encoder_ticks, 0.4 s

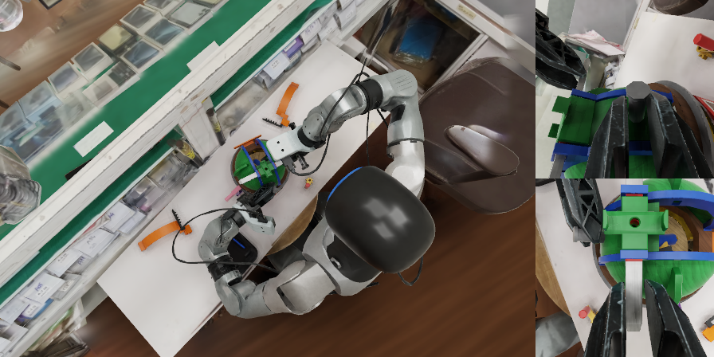R joints -82 -60 50 -28 96 72 2, 229 -30 159, 13 48 -87, 97 -26 0, 12. L joints -22 42 -21 16 7 -74 -45, 204 29 114, -1 -99 -13, -40 12 -91, 11. Camera 82 155 919, 18 -16 -97, -67 -74 0
1118,1366,2617,1729,3142,2872,2068,12,1801,2528,1809,2227,2126,1204,1541,11

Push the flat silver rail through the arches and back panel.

1118,1366,2620,1729,3144,2872,2068,27,1806,2527,1814,2226,2128,1205,1539,26
